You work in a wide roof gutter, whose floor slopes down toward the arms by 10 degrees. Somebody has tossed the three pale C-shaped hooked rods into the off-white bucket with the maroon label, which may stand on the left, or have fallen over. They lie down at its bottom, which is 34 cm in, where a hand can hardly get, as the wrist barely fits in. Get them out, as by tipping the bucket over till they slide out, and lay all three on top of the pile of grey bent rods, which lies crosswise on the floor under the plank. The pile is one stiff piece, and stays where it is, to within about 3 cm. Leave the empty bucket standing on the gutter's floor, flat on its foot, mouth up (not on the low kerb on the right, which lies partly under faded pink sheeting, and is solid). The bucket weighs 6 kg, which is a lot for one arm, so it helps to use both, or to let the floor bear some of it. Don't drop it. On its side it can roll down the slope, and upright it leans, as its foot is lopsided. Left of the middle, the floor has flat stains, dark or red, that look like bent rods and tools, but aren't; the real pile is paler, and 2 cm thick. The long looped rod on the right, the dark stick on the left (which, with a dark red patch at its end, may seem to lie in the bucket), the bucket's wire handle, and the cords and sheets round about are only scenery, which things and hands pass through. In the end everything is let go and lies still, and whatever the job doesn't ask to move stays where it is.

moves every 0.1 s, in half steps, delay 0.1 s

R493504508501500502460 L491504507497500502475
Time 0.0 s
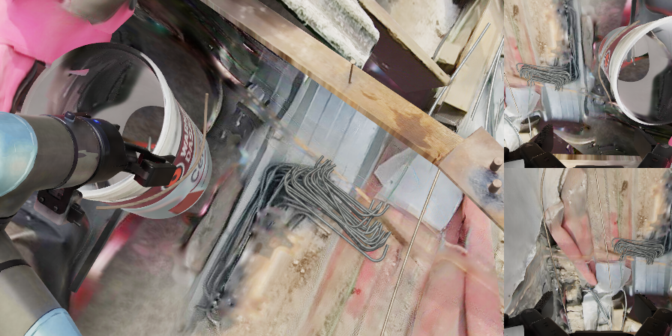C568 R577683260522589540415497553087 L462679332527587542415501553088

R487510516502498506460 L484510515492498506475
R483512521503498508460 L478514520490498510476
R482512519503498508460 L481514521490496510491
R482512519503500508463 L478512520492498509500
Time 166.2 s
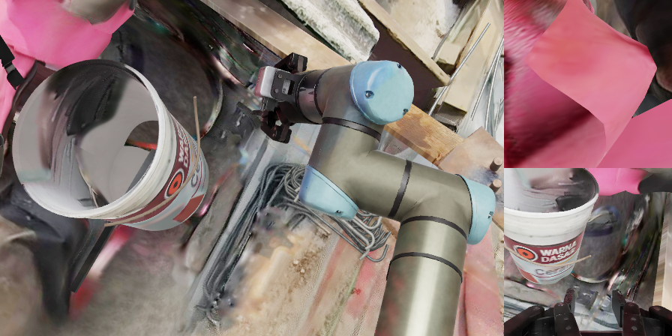C568 R503709368456580542522465591044 L391722382539578451431560540059

hold
hold
hold
hold
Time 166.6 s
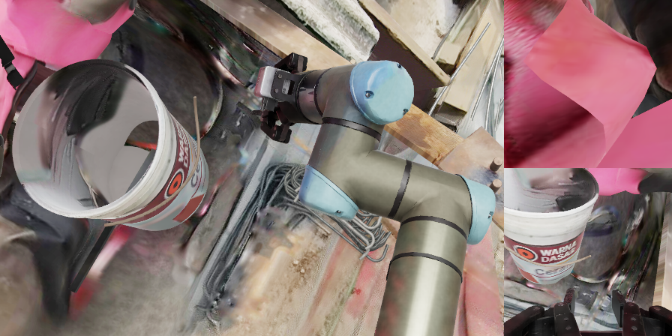C568 R503709368456580542522465591044 L391722382539578451431560540059

hold
hold
hold
hold
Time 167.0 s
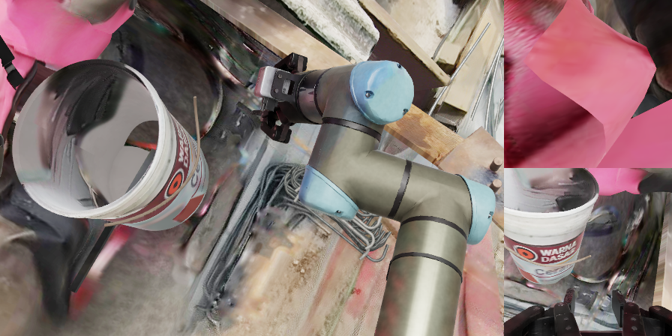C568 R503709368456580542522465591044 L391722382539578451431560540059

hold
hold
hold
hold
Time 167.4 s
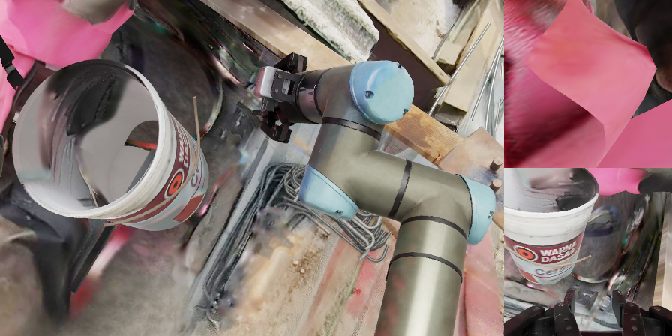C568 R503709368456580542522465591044 L391722382539578451431560540059

done
